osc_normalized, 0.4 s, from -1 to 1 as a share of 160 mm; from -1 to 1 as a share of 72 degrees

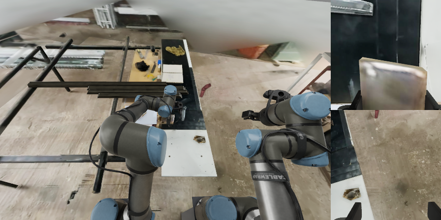R 332 -432 479, 46 -16 -87, -32 -95 1, 88. L 587 -45 123, -1 0 -100, -100 2 1, 76. Camera -41 10 1027, 62 -3 -78, -2 -100 2

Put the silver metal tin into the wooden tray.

[0.000, 0.000, 0.000, 0.000, 0.000, 0.000, -1.00, -0.468, 0.541, -0.003, 0.002, 0.001, 0.007, 0.19]
